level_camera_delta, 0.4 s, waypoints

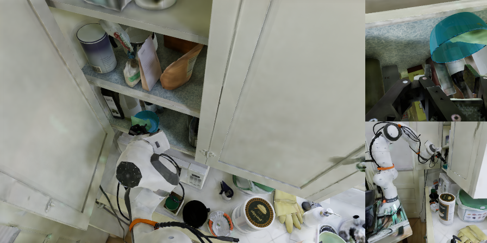R -116 796 448, 6 65 76, -93 -24 28, 45. Camera 1252, 1 85 52, 100 -1 0

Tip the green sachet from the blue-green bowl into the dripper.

R514563546500501501499
